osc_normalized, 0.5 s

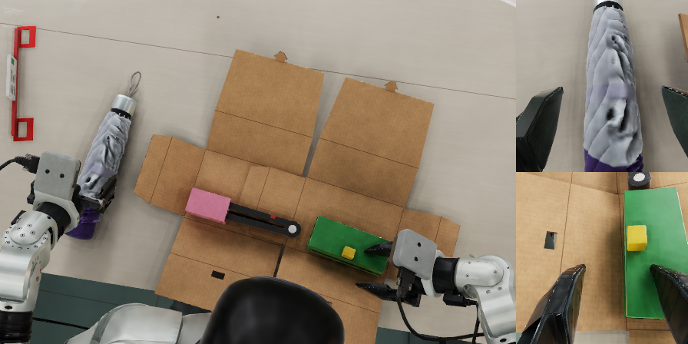R 176 -109 54, -15 79 -60, 97 1 -23, 50. L 176 326 63, 76 3 -65, 4 -100 0, 74. Camera 77 26 922, 21 7 -98, 33 -95 0

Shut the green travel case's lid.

[0.004, -0.035, 0.073, 0.003, -0.009, 0.005, -0.22, 0.000, 0.000, 0.000, 0.000, 0.000, 0.000, -0.82]
